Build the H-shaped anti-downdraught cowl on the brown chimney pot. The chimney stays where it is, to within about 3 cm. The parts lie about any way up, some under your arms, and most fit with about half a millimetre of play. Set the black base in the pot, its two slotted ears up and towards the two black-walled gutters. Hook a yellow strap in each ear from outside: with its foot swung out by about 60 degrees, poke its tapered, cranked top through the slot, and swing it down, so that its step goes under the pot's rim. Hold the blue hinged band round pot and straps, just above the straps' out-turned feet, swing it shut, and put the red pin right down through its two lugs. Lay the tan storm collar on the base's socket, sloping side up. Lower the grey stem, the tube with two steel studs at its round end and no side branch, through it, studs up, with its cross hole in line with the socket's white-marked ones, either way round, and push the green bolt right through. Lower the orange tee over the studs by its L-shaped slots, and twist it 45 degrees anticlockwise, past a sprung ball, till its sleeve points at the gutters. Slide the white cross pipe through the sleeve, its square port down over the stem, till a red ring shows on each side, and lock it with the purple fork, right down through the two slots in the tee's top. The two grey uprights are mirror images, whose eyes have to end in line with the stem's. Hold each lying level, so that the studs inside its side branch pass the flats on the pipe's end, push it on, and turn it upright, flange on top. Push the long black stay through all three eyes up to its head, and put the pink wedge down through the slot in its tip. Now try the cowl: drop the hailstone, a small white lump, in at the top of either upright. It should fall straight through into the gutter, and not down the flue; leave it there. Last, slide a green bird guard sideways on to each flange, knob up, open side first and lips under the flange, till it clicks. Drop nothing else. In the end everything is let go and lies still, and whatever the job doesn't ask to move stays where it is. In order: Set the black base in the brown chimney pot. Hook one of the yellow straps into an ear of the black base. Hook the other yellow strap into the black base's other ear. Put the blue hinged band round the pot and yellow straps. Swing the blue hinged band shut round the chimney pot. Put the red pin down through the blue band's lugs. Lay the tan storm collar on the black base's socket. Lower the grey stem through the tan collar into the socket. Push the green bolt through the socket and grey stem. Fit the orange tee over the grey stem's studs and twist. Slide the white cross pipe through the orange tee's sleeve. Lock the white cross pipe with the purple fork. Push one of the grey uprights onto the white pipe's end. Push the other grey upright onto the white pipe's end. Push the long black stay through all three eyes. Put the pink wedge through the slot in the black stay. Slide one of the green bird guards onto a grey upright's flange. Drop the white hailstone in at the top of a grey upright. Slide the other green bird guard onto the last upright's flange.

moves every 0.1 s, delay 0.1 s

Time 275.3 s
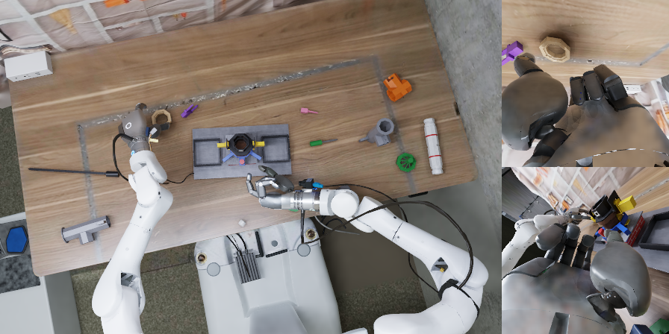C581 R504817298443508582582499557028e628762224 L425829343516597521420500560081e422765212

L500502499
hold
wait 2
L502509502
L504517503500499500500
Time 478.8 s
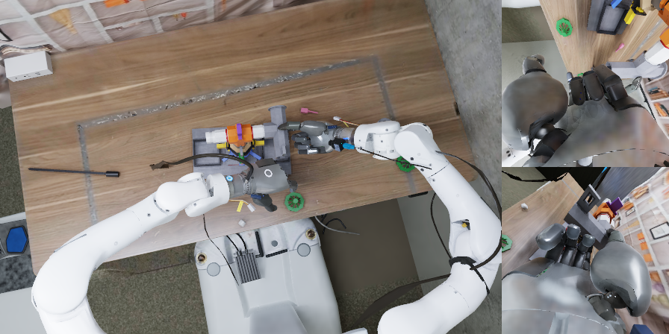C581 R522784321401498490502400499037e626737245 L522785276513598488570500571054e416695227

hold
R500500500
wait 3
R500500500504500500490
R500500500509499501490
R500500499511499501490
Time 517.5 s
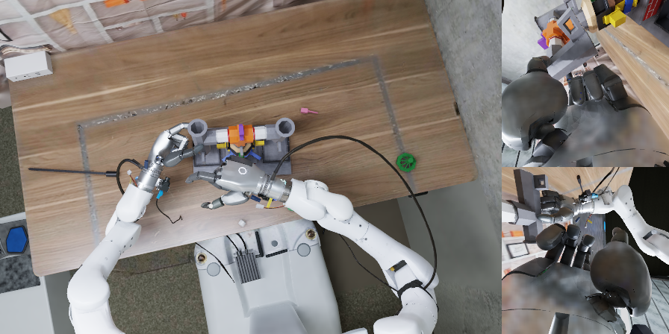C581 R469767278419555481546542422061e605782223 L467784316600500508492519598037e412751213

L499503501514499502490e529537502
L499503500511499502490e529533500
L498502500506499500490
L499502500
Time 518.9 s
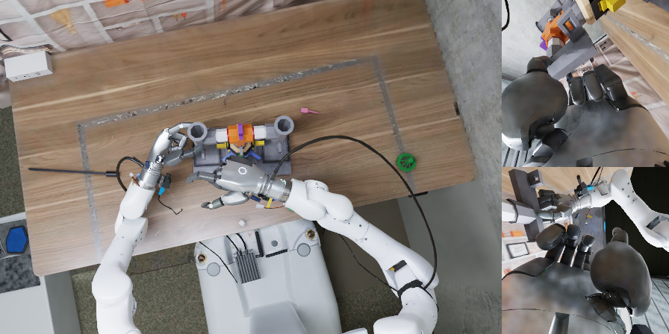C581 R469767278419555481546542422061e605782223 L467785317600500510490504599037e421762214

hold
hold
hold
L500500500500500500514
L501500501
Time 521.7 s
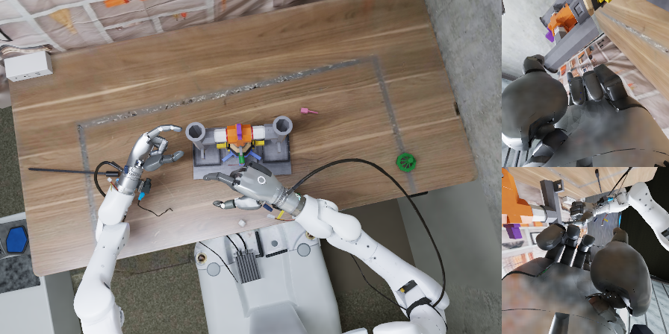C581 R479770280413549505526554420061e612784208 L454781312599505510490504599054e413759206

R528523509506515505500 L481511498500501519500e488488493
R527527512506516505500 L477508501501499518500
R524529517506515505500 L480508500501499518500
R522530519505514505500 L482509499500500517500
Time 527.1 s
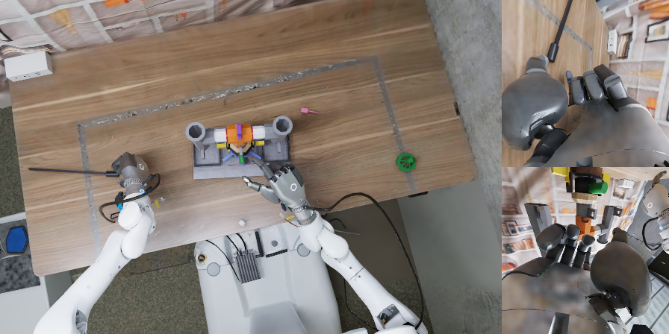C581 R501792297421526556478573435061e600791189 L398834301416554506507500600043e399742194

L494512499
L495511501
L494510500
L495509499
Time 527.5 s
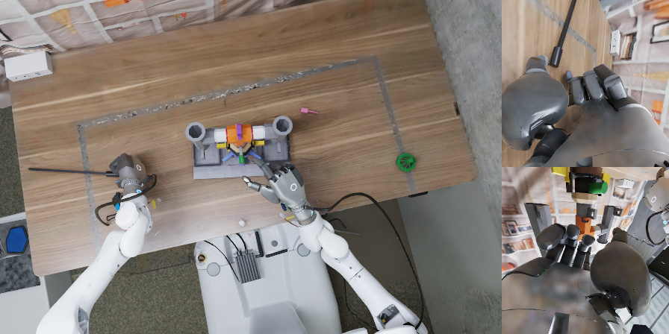C581 R501792297421526556478573435061e600791189 L395838301416554506507500600043e400744195

L497507501
L497508500
L497506500
L497506500500500499490
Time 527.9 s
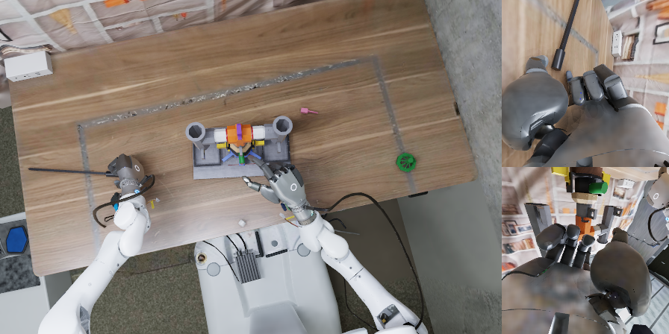C581 R501792297421526556478573435061e600791189 L393841301416554506507500600043e400745195

L498506500500500499490
L498505499
L499504499
L499504498
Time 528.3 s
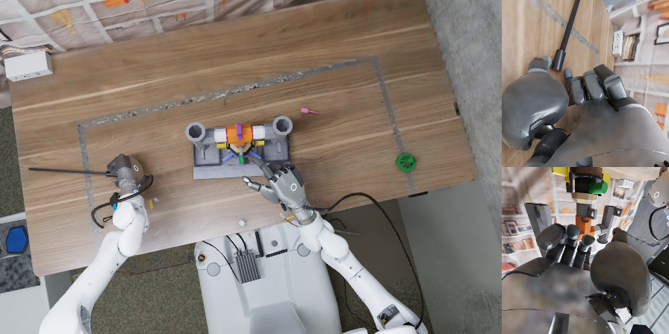C581 R501792297421526556478573435061e600791189 L392842301416554506507500600032e400745196

L500504498
L500503497
L500503497
L500504497
L500504497
L500503497
L500504496
L500505495
L500505495
L500505495
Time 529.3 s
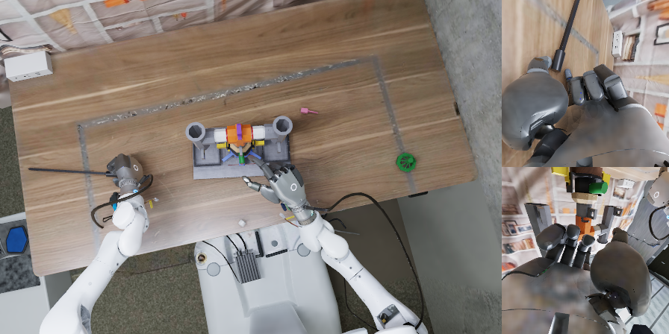C581 R501792297421526556478573435061e600791189 L392842302416554507507499600032e401745196

L500505495
L500505495
L500505495
L500505495
L500505495
L500505495
L500505495498500500468
L500505495498500500468
L500503497499500500487
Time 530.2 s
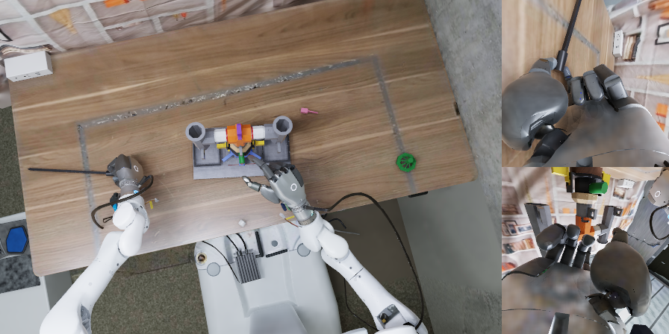C581 R501792297421526556478573435061e600791189 L392843301416554506507500600015e401745195

L500503497499500500487
L500503497499500500487
L500503497
L500503497
L500503497
L500503498
L500503498
L500502498
L500502497
L500502498
L500494498
L500485498
L500477501
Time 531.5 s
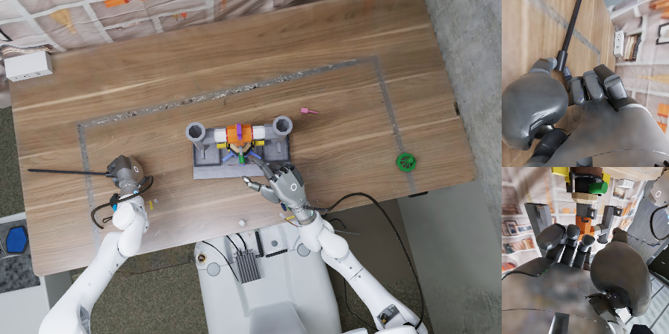C581 R501792297421526556478573435061e600791189 L392842300416554505507502600015e400744195

L501470506
L501471507
L501474507
L501483506
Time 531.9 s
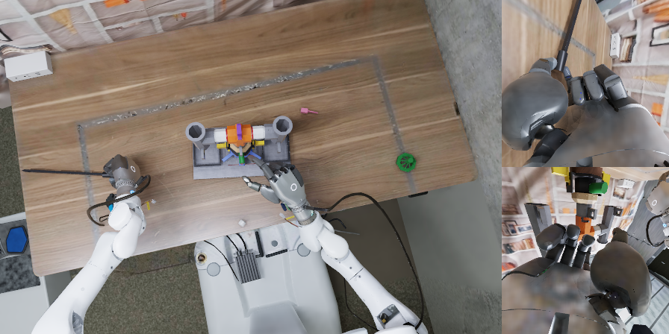C581 R501792297421526556478573435061e600791189 L392834299416554505507502600015e398740193

L501489506
L501494504
L500494504
L499494505
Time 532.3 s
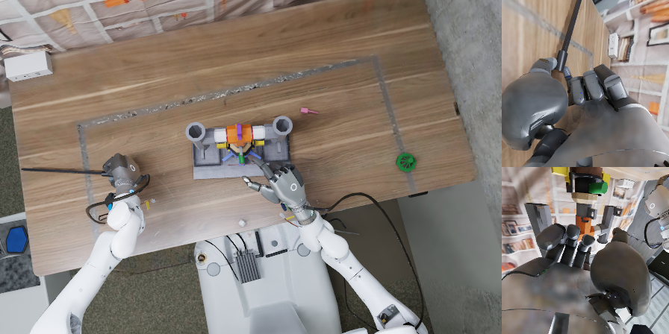C581 R501792297421526556478573435061e600791189 L392832299416554505508502600015e398739192

L499494505
L500494505
L500494505
L500494505
L500494505
L500494505
L500496504
L500498502
hold
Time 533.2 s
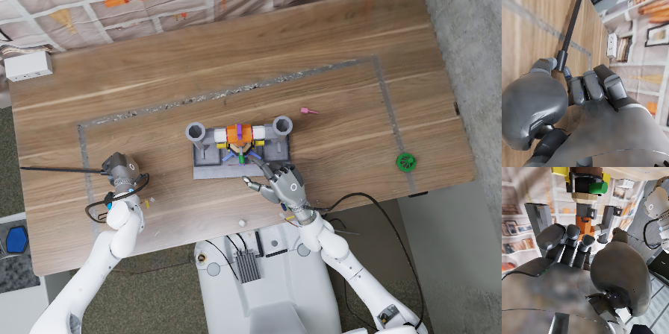C581 R501792297421526556478573435061e600791189 L392831300416554506507501600015e397739192

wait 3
L500486509503497497490
L500473518505493493490
L499457528508490491490
L498450533510489490490
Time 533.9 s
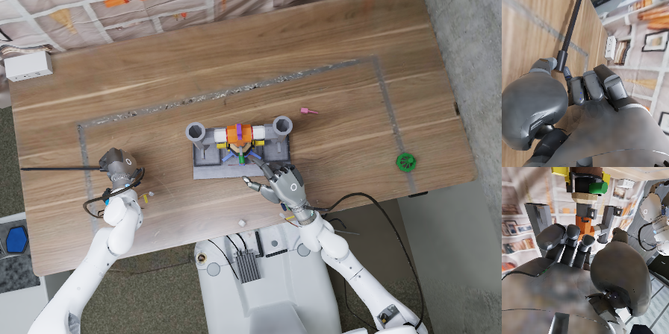C581 R501792297421526556478573435061e600791189 L392825304420560502500497600015e397737193

L501447533510489488490
L502447530510489487490
L501447528509489487490
L502449526509489487490
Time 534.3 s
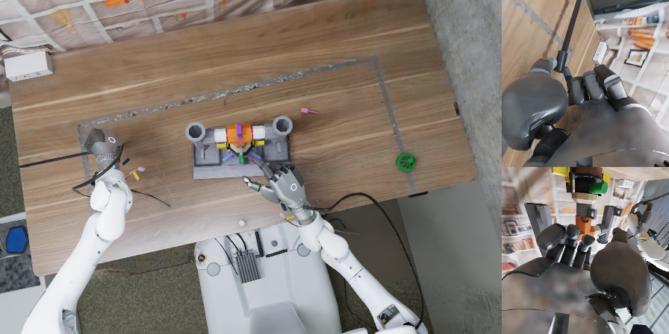C581 R501792297421526556478573435061e600791189 L392806315432573498483486598015e397733196

L502451523508489486490
L502453519507490485490
L501455517507490485490
L500457516507490485490e501496506
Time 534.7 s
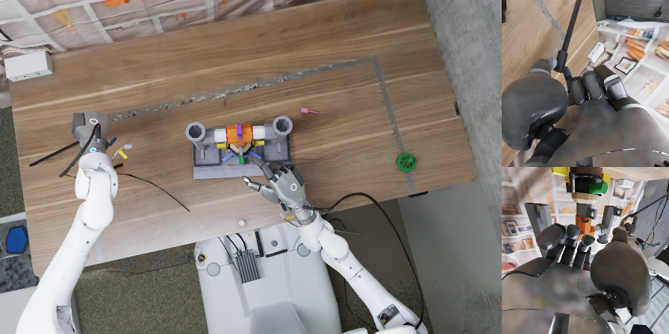C581 R501792297421526556478573435061e600791189 L394789323450586497465483592015e397729199

L500462514506490485490e502497506
L500466512505490484490
L498469509504491483490
L497470509504491483490
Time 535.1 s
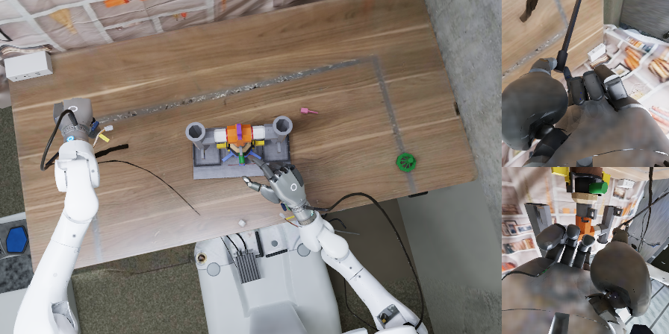C581 R501792297421526556478573435061e600791189 L395775328471596497449487585015e398727202

L495473507503490484490
L496477506502490484490
L495480505502490484490
L494482504502490483490
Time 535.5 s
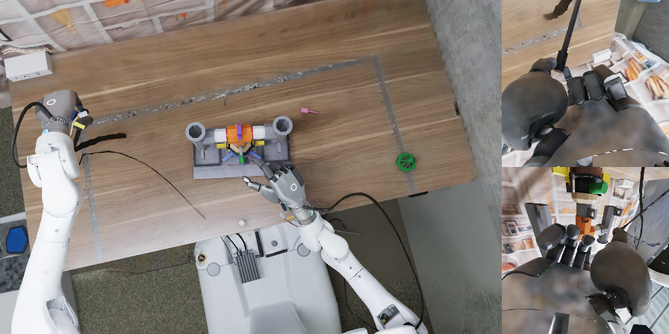C581 R501792297421526556478573435061e600791189 L394766330495600498436498577015e398725204

L493486503502489483490
L491488503501489484490
L491490502501489484490
L491491501501489484490
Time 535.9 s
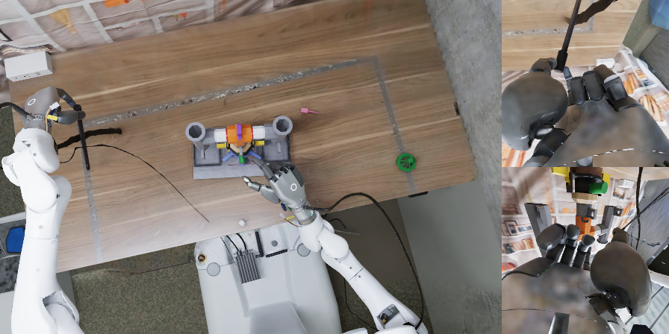C581 R501792297421526556478573435061e600791189 L391761331519598501427513567015e399724206

L489493500500489484490
L488496500500489484490
L487497499500488484490
L486498498500487484490
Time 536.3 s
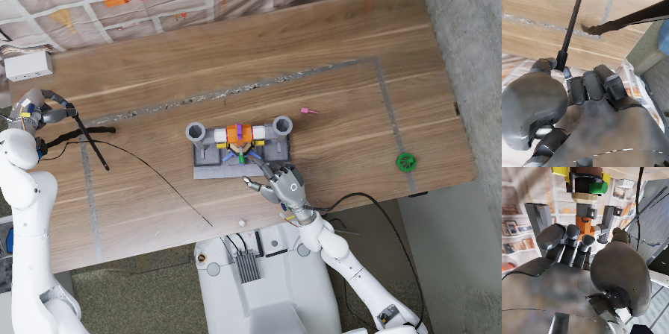C581 R501792297421526556478573435061e600791189 L387759331540592505422530555015e400723209

L486501497500487484490
L485503497500487484490
L484505496500487485490
L485506495499487485490
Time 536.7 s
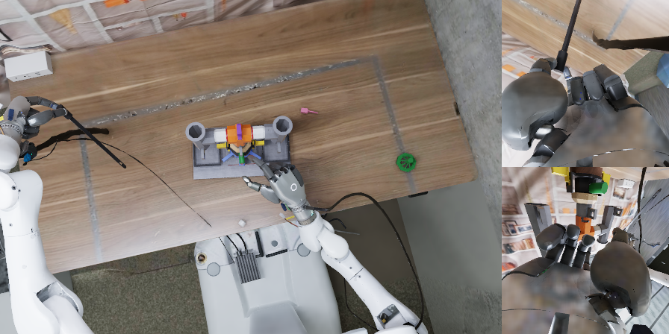C581 R501792297421526556478573435061e600791189 L382759330557581514422548541015e401723210

L485508494499487485490
L485509494499487485490
L484511493499487485490
L485512492499487485490
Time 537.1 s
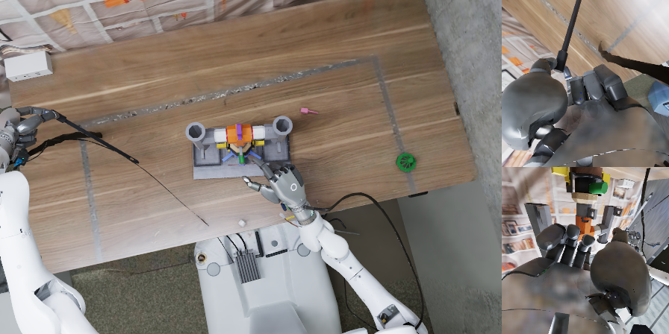C581 R501792297421526556478573435061e600791189 L376762327569568525428564527015e402724211

L487515490499486485490
L488517490499486485490
L491521489498487485490
L492523489498488485490
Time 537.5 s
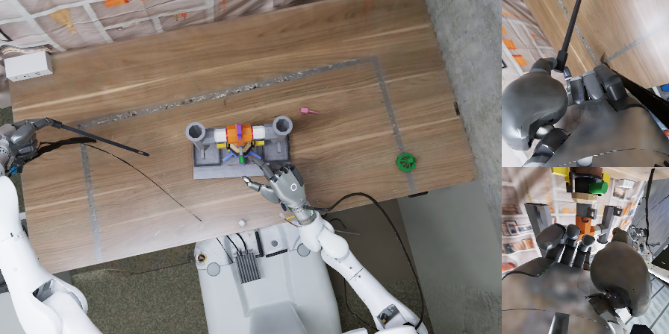C581 R501792297421526556478573435061e600791189 L371767324576553538439578513015e402726211

L496526487498488484490
L499528486498488484490
L504532485497489483490
L508533485497491483490
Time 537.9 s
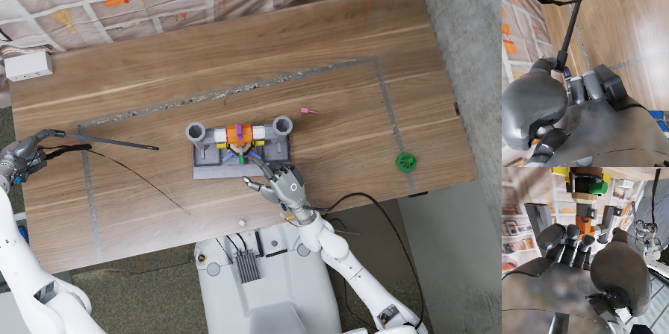C581 R501792297421526556478573435061e600791189 L369777319579538549456590501015e402731210

L506523490498494489490
L508522489498495490490
L514524487499495488490
L515527486498496488490
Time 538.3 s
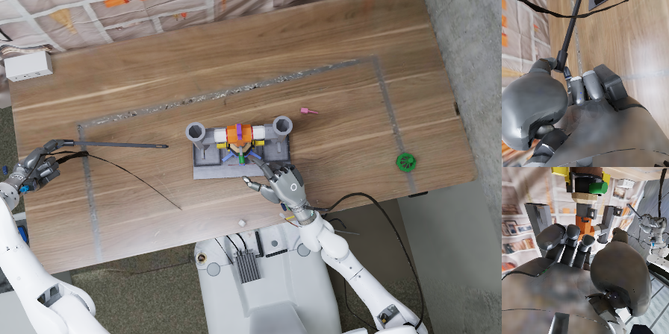C581 R501792297421526556478573435061e600791189 L373787314579526555472596495015e403736208

L516524484498497489490e498513487
L519522483498497488490e497514483
L514527478497497490490
L509518486498498493490
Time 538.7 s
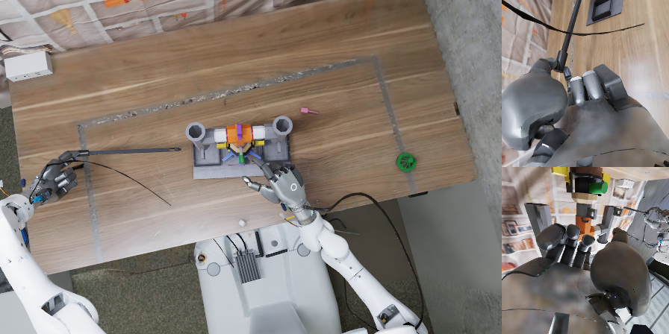C581 R501792297421526556478573435061e600791189 L380797308580514559489599491015e402742203

L511511490499499494490
L515507492500499494490
L513511489499499496490
L508510489498499497490
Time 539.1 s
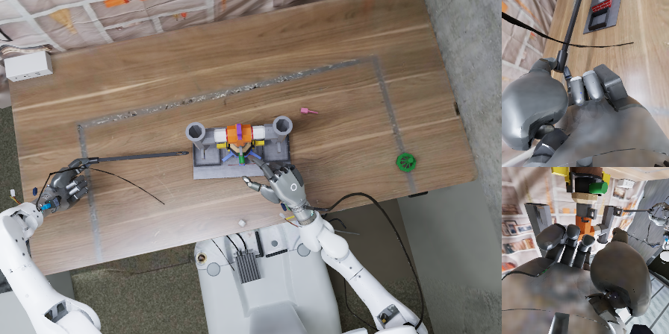C581 R501792297421526556478573435061e600791189 L385801304580507560498599490015e402746198

L506506493
L505504496
L508502499
L508500500
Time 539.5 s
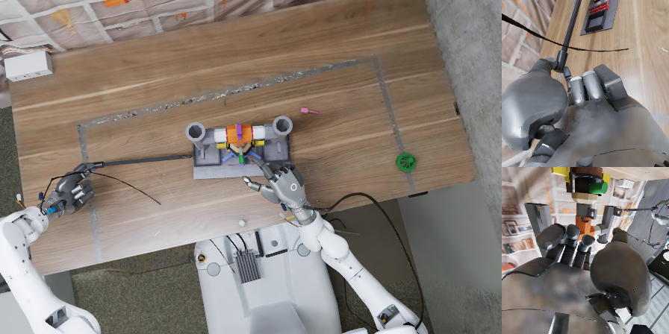C581 R501792297421526556478573435061e600791189 L388803301579506560501599489015e402748195

L507500500
L507500500e496497492
L507500500e496495492
L501506497
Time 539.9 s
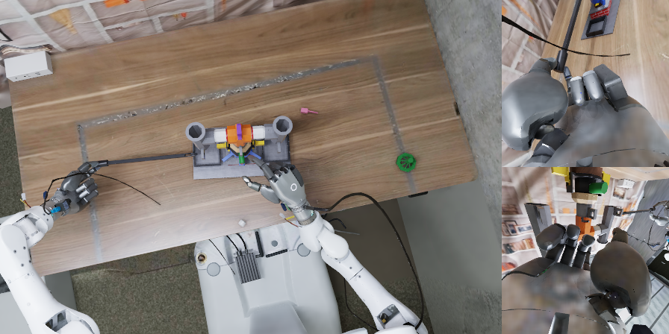C581 R501792297421526556478573435061e600791189 L391802302579505561502599490015e401748193

L501506497
hold
hold
hold
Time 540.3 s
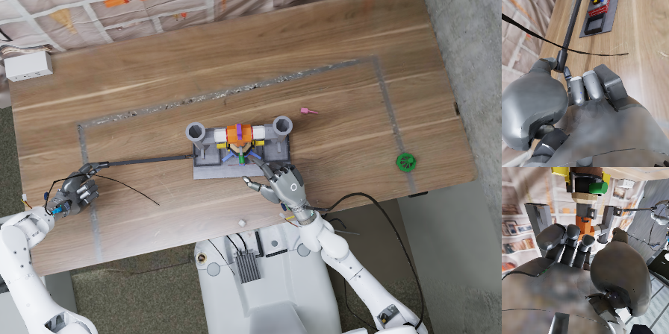C581 R501792297421526556478573435061e600791189 L391803301579506560501599489015e400747192

hold
Le494488495
Le489474492
L497506497e487466494
L498512494497501502490e489465497
L501512494497501501490
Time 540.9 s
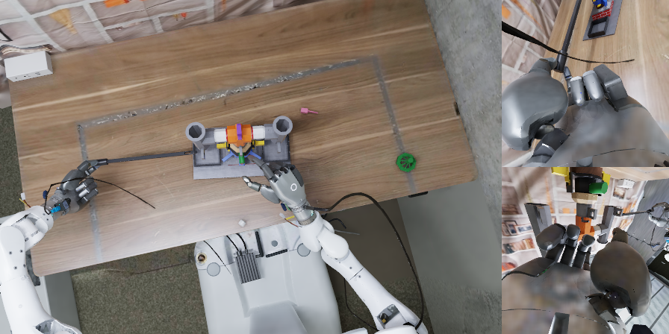C581 R501792297421526556478573435061e600791189 L391800303579504561502600491015e397739190

L500510494
L501504498
hold
L500498501
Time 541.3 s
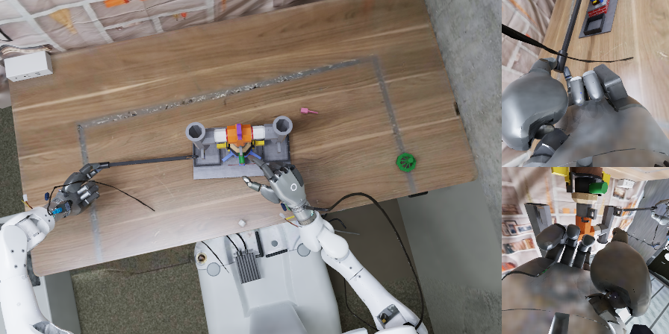C581 R501792297421526556478573435061e600791189 L392803301580506560501599489015e396735190

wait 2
L500499501497500500490
L501498502494500499490
L502497504494500499490
L502497504494500499490
L501498503493500499490
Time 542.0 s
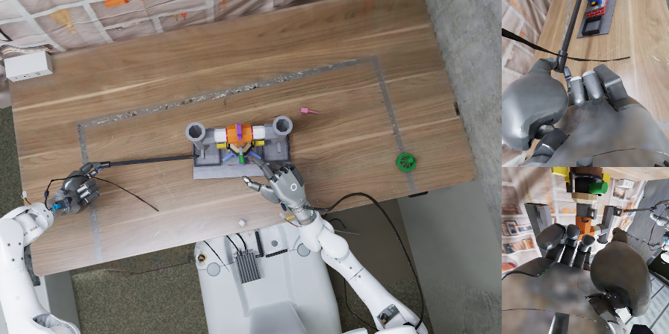C581 R501792297421526556478573435061e600791189 L392803301580510559502598481015e397734195

L502497503494501499490
L501497503497500500490
L500498502
Le500495502
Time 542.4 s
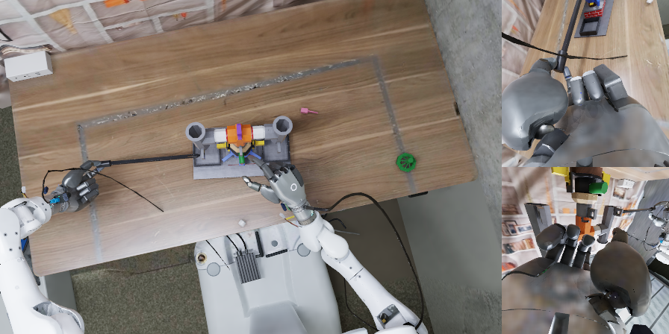C581 R501792297421526556478573435061e600791189 L393802302580513558502597475015e398733200

Le500495502
hold
hold
hold
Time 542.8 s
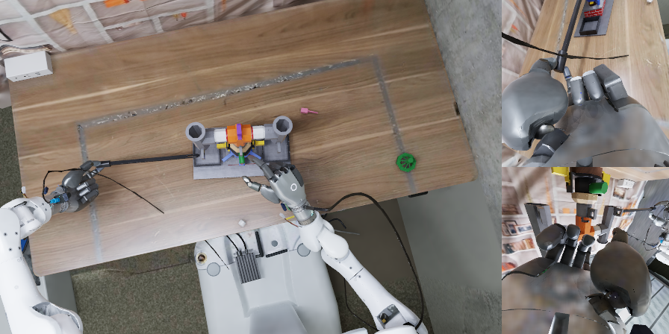C581 R501792297421526556478573435061e600791189 L392803302580514558502597474015e398732200

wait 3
L502499500
L504499500499501499490
L505501500
L507500501
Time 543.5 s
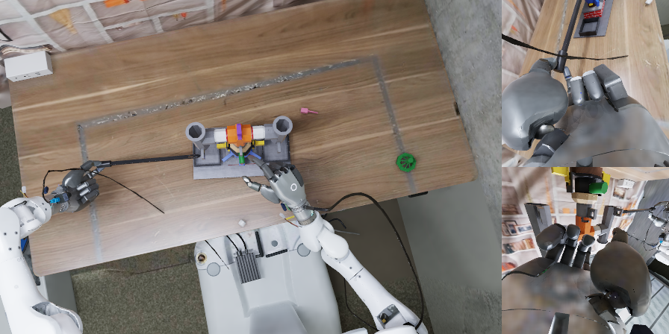C581 R501792297421526556478573435061e600791189 L393802302580513558503597474015e398732200

L507501501e497496494
L506501500e497495493
L505502498
L506503498
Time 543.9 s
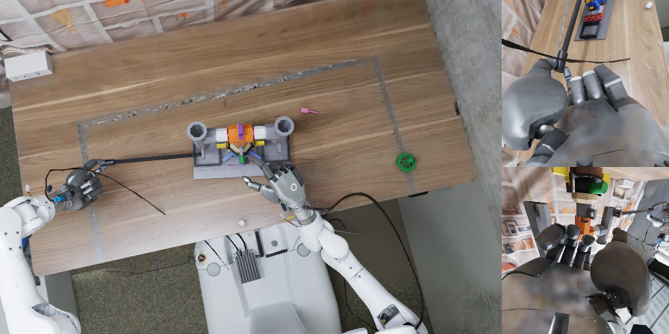C581 R501792297421526556478573435061e600791189 L396802303581513558503597474015e398731200

L507502500
L508501500
L506500500
L500500500
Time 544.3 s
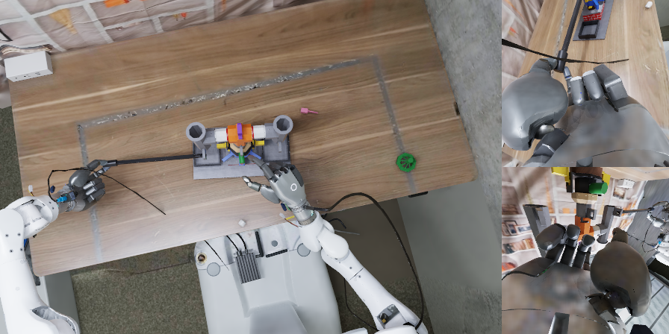C581 R501792297421526556478573435061e600791189 L397802302580514558502596474015e397731198

L500500500500500500490
hold
hold
hold
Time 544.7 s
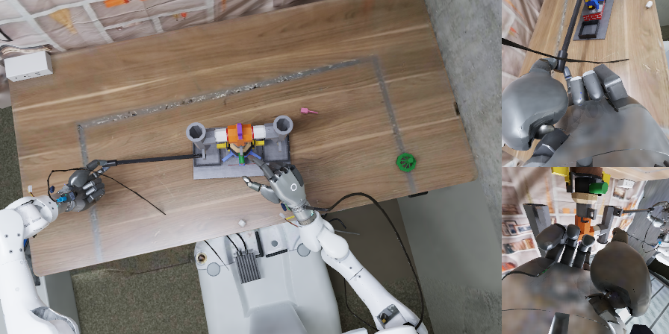C581 R501792297421526556478573435061e600791189 L397802302580514558502596474015e397731198

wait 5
L501502498
L501504496500499499490
L502504495
L503504495500499499490
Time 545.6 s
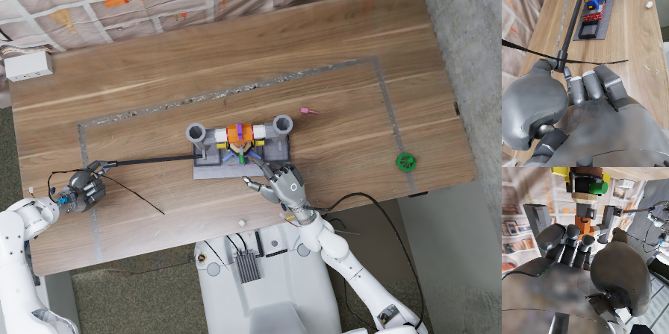C581 R501792297421526556478573435061e600791189 L397803302580513559503596474015e397731196

L505502497
L507502499
L500500500
L500500500500500500490
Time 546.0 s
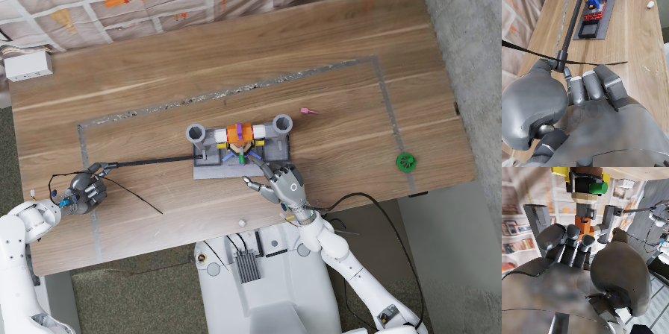C581 R501792297421526556478573435061e600791189 L398803301579513560504596474015e396731194

hold
hold
hold
hold
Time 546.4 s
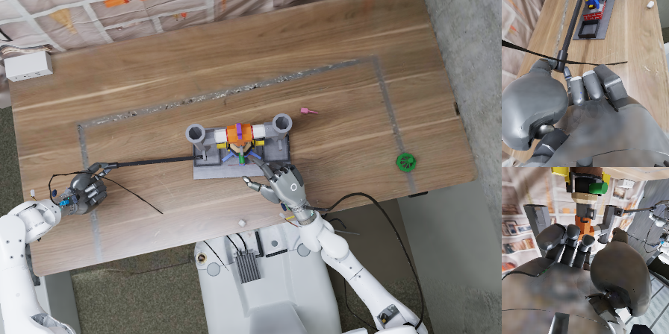C581 R501792297421526556478573435061e600791189 L398803301579513560504596474015e396731194

L501500498
L501501495500499499490
L501501494
L501502494
L501502494500499500490
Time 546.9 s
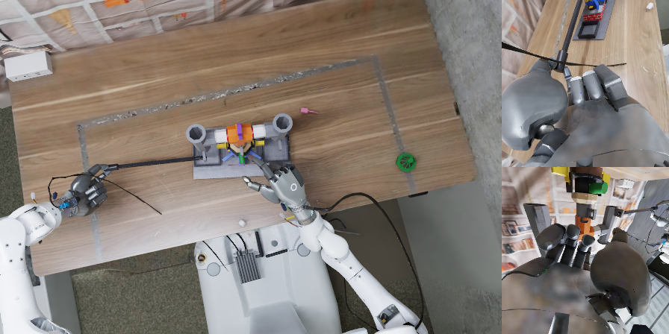C581 R501792297421526556478573435061e600791189 L398804299578512561505597474015e396731192

L500502493
L500502495
L500501497
L500501498
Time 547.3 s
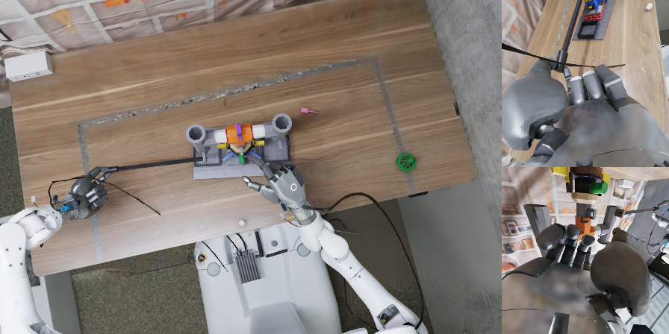C581 R501792297421526556478573435061e600791189 L398804298578512562505597475015e395731190

L500501499
L500502499
L500502499
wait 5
L501500500
L501499501
L501499501
hold
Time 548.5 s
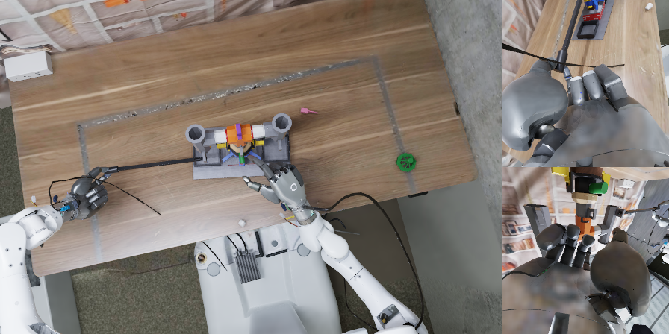C581 R501792297421526556478573435061e600791189 L398804298578512562505597474015e395731189

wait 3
L502498501
L502498501
L501498501
L501499501
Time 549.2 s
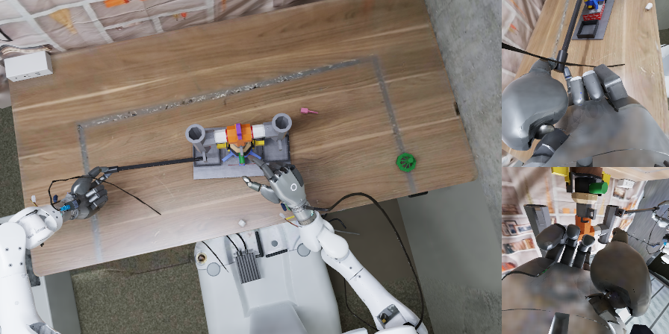C581 R501792297421526556478573435061e600791189 L398804298577513562505596474015e395731190

hold
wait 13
L500500500
hold
hold
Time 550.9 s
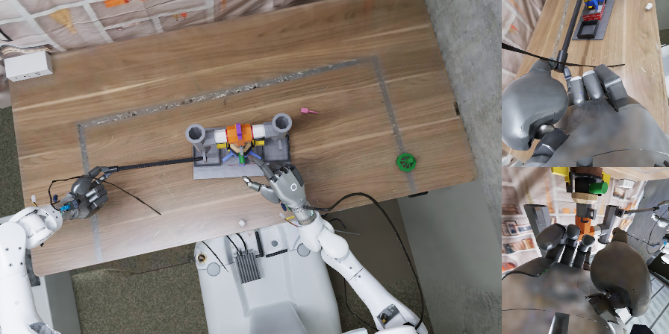C581 R501792297421526556478573435061e600791189 L398804298578512562505597474015e395731190

hold
hold
hold
hold
L500501500
hold
hold
hold
hold
L499500499
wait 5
L499500500502499500490
L500500500505499500490
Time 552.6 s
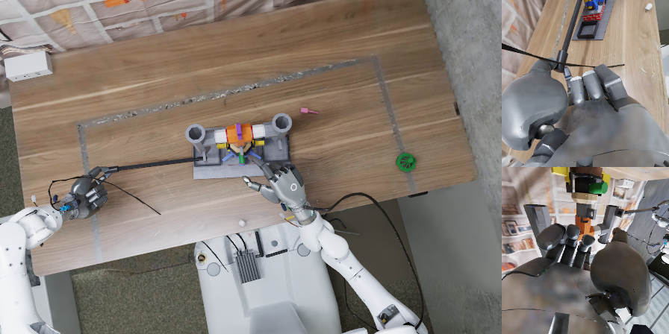C581 R501792297421526556478573435061e600791189 L398804298578512562505597475015e395731189

L500500500506500501490
L500500500507500501490
L500500500507500501490
L498501499506500502490
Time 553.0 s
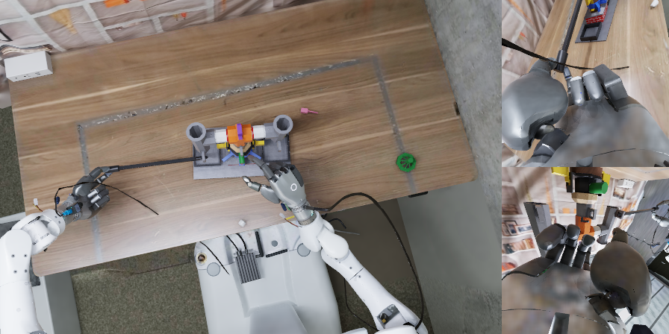C581 R501792297421526556478573435061e600791189 L399803298578506563506598483015e394731185

L496501499503499502490
L496500499
L496500500
L495500500
